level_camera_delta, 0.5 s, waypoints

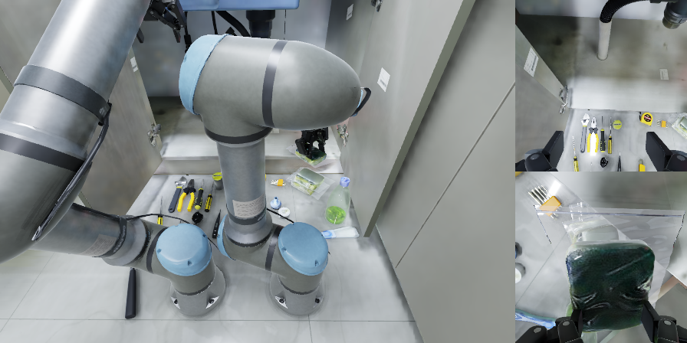R 204 574 756, 26 96 -14, 77 -12 63, 62. L -247 171 713, -2 88 48, 100 1 2, 88. Camera 739, -1 65 76, 100 2 0

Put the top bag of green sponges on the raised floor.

R482468543500512501460
